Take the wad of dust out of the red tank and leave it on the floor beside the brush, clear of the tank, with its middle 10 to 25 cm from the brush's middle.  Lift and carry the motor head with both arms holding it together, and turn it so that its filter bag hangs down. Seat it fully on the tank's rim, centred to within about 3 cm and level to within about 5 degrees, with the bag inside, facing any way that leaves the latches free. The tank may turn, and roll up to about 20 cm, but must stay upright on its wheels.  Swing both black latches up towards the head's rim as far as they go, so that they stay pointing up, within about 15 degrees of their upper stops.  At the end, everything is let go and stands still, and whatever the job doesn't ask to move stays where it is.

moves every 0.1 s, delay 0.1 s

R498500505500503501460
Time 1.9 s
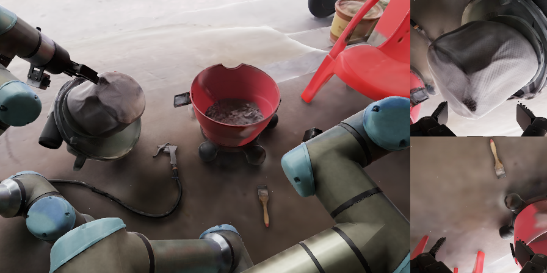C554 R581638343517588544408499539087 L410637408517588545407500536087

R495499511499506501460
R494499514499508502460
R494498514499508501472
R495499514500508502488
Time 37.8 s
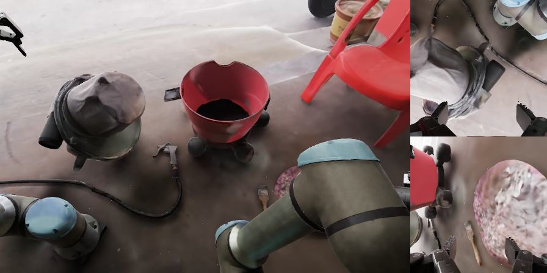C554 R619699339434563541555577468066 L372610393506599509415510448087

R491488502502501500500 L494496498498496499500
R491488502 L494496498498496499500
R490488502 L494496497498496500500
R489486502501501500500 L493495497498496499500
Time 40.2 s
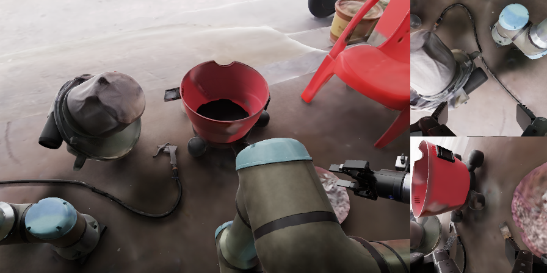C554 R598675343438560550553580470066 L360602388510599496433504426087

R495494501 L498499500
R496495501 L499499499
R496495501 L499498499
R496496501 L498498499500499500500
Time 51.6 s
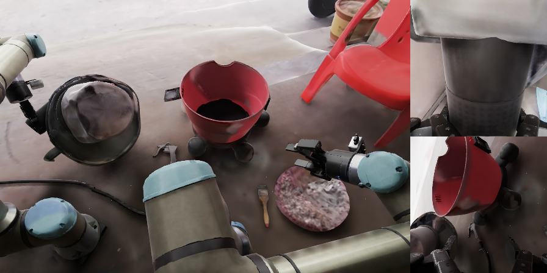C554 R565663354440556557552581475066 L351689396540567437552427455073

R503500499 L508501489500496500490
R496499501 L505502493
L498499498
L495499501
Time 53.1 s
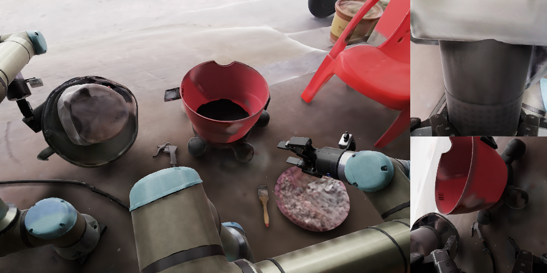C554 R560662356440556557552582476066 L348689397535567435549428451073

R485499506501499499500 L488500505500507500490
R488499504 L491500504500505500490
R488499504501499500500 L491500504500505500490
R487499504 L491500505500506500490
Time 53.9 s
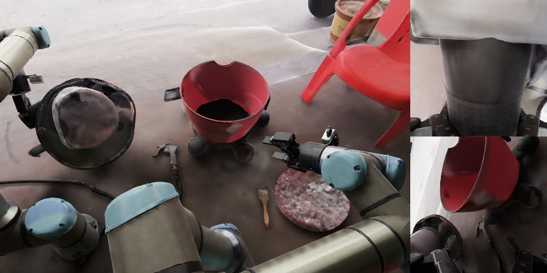C554 R549661360440555558553582478066 L341689402525567430540427444073

R488499504 L492500505499506501490
R488499504 L492499505499505500490
R487499504 L492499507500506500490
R485498505 L490500507500507500490
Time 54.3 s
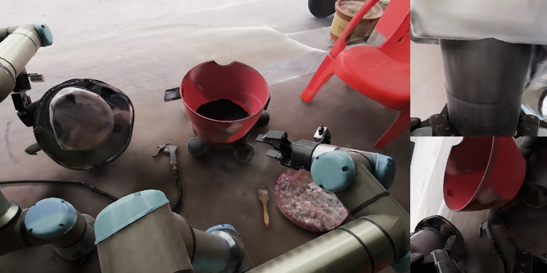C554 R544661361439554558553582479066 L339689404520567429537427442073

R485498505501500500500 L490500508500507501490
R484499505 L490500508500507500490
R484499506502499499500 L490500508500507500490
R488499504 L492500506500506500490
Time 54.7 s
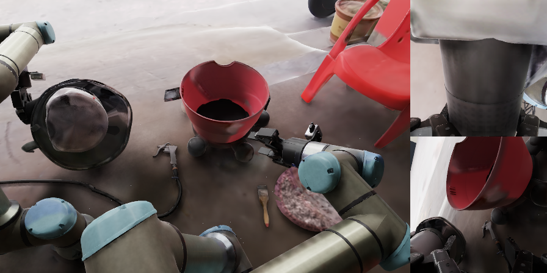C554 R539660363439553559553583480066 L336689407514567427532427439073

R489499504 L493499506500505500490
R487499504 L493499507500506500490
R484499506 L491499509500507500490
R484499506501499500500 L491499509499507501490
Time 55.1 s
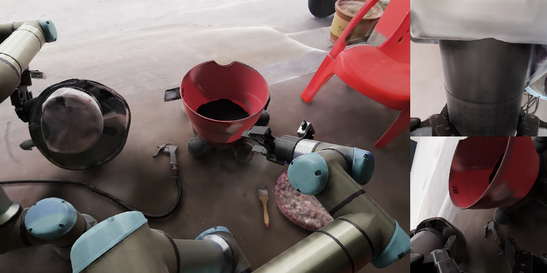C554 R533660365439553559554582481066 L333690410508568427526428436073

R485499505 L491499508499507501490
R485498505 L492499509500507500490
R488499504501500500500 L493500506500506500490
R488499504 L493500507500505500490
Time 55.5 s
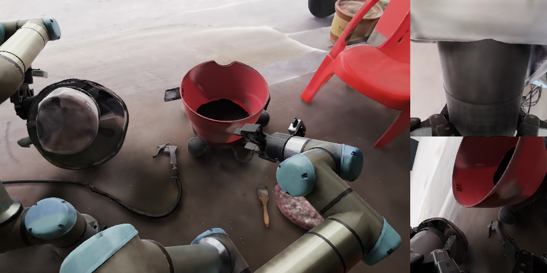C554 R528660367438553559554583483066 L330689413502567426521427435073

R487499504 L493500508500506500490
R484498505501499500500 L492499511500507500490
R484499506 L493499510500507500490
R484499506 L493499510500507501490
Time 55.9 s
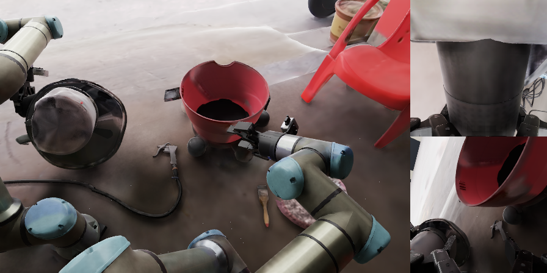C554 R523659368438552559554583484066 L328690416497567426516427433074

R484499506501500500500 L493499510500507500490
R488499504 L494499508500506500490
R489499504 L494499508500505500490
R488499504501499500500 L495499508500506501490
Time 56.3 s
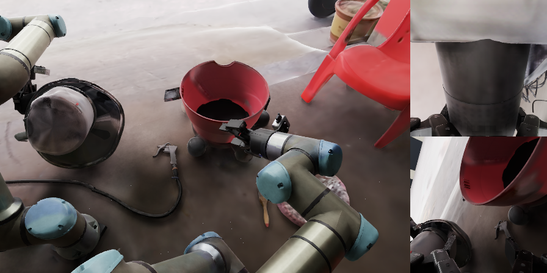C554 R518659370438551560554583485066 L327690419492567427512428432074

R484498505 L493500511500507501490
R484498505 L494500511500507500490
R484499505501500500500 L493499511500507500490
R484499505 L494499511500507500490
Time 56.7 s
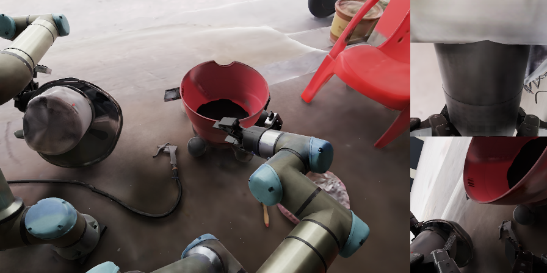C554 R513658372437550560554583486066 L325690423486567428506428431074

R488499504 L494499509500506501490
R488499504501499500500 L495500509500506500490
R488499505 L496499510500506500490
R484499506 L496499512500507500490
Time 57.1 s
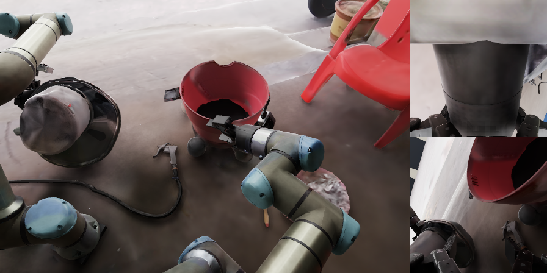C554 R508658374437550560554583488066 L324690426481567429501428431074

R484499506 L495499512500507501490
R484500505501499500500 L495499512500507501490
R485500505 L495499512500507501490
R489499504 L496499509500506500490
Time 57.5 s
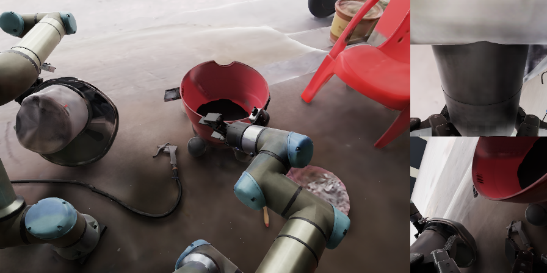C554 R503657376437549560554583488066 L323690430475567430496427431074

R488499504 L496499509500506500490
R487499504501500500500 L497499510500506500490
R484500505 L497499512500507501490
R485500505 L497499512500507500490
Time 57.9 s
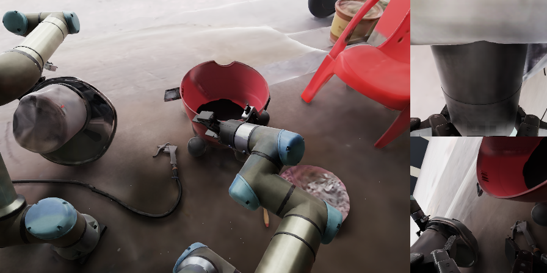C554 R497657377437548560554584490066 L322690434470567432490427432074

R485500505501499499500 L496499513500507500490
R485499505 L496499513500507500490
R488499504 L497500510500505501490
R488500504 L498499510500506501490
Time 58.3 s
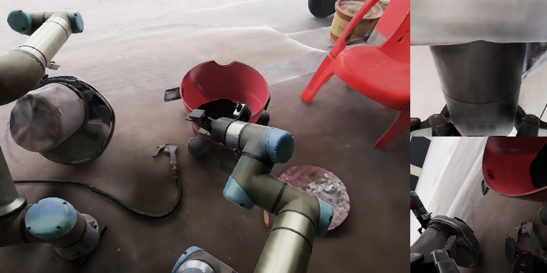C554 R492656379436548560555583492066 L322690438465567435485427433073

R487500505501500500500 L498499511500506501490
R485500506 L498499513501507500490
R485499506 L498499513501507500490
R485499505501499500500 L499499513501507500490
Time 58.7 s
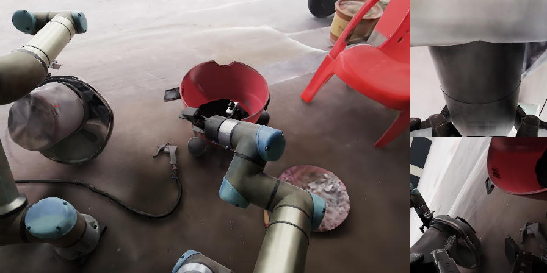C554 R487656381436547561554583492066 L322690442460567438480427434073

R485498505 L499499512500507501490
R488499504 L498499509500505501490
R490499504 L498499509500505500490
R491499504 L499499509500505500490
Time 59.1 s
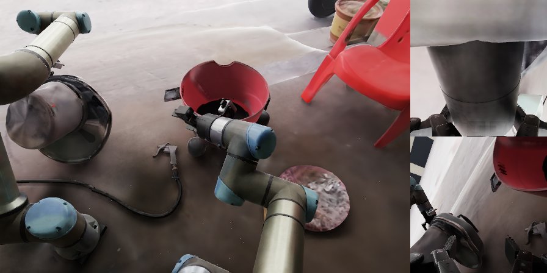C554 R482656382436547561554584493066 L322690445456567441476427436073

R490499504 L499499510500505500490
R490499504501500500500 L499499509500505501490
R491499504 L499499508501504501490
R493499504 L499499507501504501490
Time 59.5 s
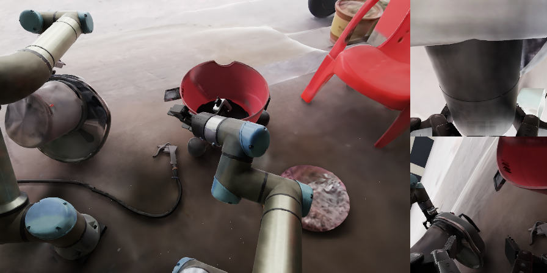C554 R479656383436547561554584494066 L322690448453567443472427437073

R494499503 L499499506501503500490
R494499503 L499499506500503500490
R494499502501499500500 L499499506500503500490
R495499502 L499499505500503501490
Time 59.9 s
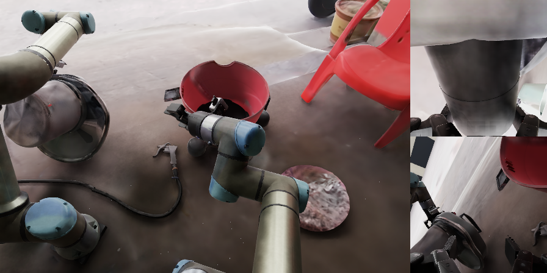C554 R476656385436546561554584494066 L323690450451567445470427438073

R497499502 L499499504
R497499502 L499499504
R497499502 L499499503501502500490
R496499502 L499499504
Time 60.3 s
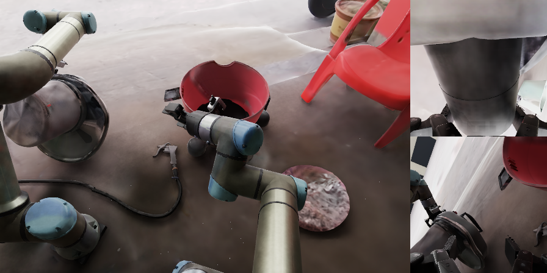C554 R475655385435546561554584495066 L323690451449567446469427439073

R497499502 L499500504
R497499502 L500499503500501500490
R498499501 L500499503
R497499501 L500499503500502501490
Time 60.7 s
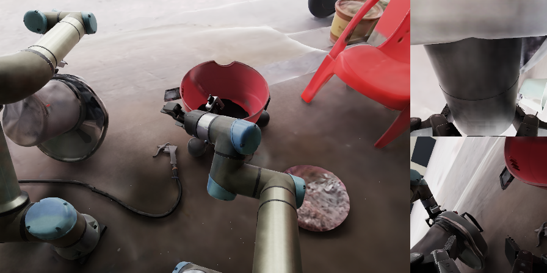C554 R473655385435546561554584495066 L323690452449568447467428439073

R498499501 L499499503
R497500502 L499500504
R498500502 L499500503500501500490
R497500502 L499500503
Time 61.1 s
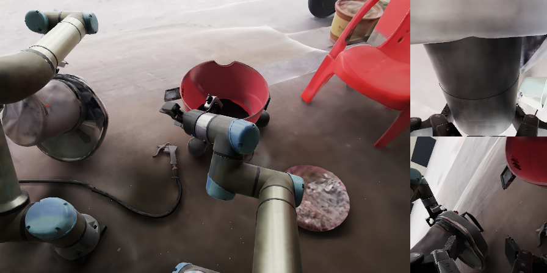C554 R472655386435546561554584495066 L323690453448567448467427440072

R498499501501500499500 L499500503500502500490
R497499502 L499500503
R498499502 L499500504
R498499501 L499499502
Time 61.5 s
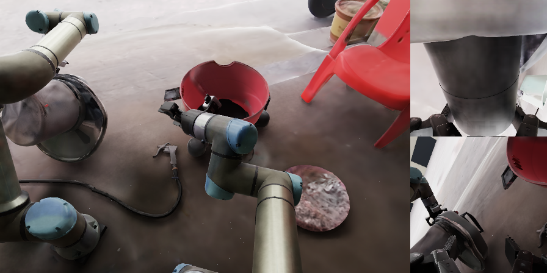C554 R472655386435546561555584496066 L323690453447567448466427441072

L499499502
hold
hold
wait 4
L499500501501501500515
